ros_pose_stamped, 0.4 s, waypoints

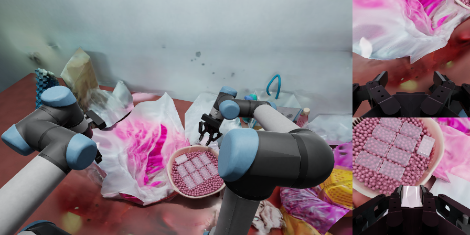R 510 -178 150, -29 33 -90, 64 77 7, 31. L 326 301 319, -1 -2 -100, -69 -72 2, 85. Camera -72 -16 931, 69 -1 -72, -2 -100 0
right_pose: {position: {x: 0.5105, y: -0.1783, z: 0.1499}, orientation: {x: -0.322, y: -0.919, z: -0.108, w: 0.197}}
right_gripper: {position: 0.0310}
left_pose: {position: {x: 0.3264, y: 0.3010, z: 0.3187}, orientation: {x: 0.928, y: -0.372, z: -0.001, w: 0.011}}
left_gripper: {position: 0.0849}

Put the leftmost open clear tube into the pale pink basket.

right_pose: {position: {x: 0.4668, y: -0.1140, z: 0.1490}, orientation: {x: -0.501, y: -0.839, z: -0.108, w: 0.182}}
right_gripper: {position: 0.0000}
